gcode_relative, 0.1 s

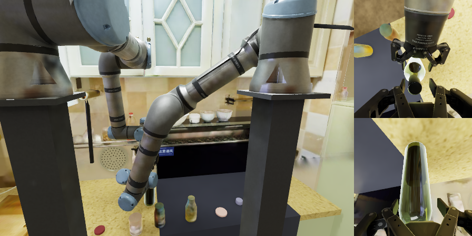R 562 74 167, 72 -37 -58, 45 89 -1, 88. L 568 70 256, 1 -1 -100, 37 93 0, 58. Camera -435 53 815, 96 -16 -23, -16 -99 0

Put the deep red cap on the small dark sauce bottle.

T1 G91 G1 X-8.7 Y3.1 Z7.4
T2 G91 G1 X0.0 Y0.0 Z0.0 A0.0 B0.0 C0.0 S59.4
